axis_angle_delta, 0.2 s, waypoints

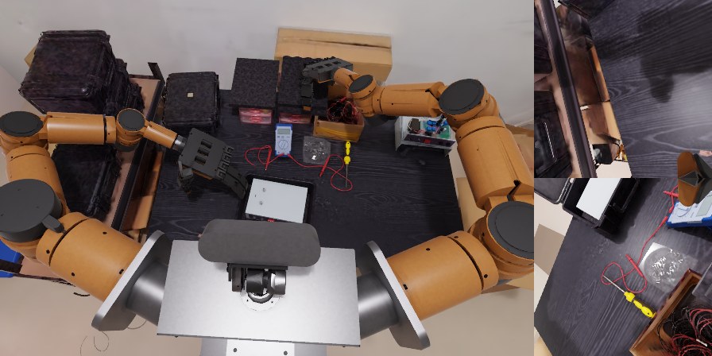R 646 -137 225, -47 8 -88, -83 30 47, 136, tips -94 -52 164, -170 -195 131, -147 -219 123, -37 -90 44, -18 -109 36. L 296 225 188, -15 38 -91, 43 -81 -40, 150, tips -95 48 166, -181 206 118, -155 228 116, -37 91 41, -19 109 34. Camera -141 -19 1194, 42 3 -91, 5 -100 -1

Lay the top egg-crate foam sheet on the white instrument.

right position: -1.4 0.0 0.0; gripper: 13.5; index: 0.0 0.0 0.0; ring: 0.0 0.0 0.0; little: 0.0 0.0 0.0
left position: 0.0 0.0 0.0; gripper: 15.0; thumb: 0.0 0.0 0.0; index: 0.0 0.0 0.1; ring: 0.0 0.0 0.1; little: 0.0 0.0 0.0
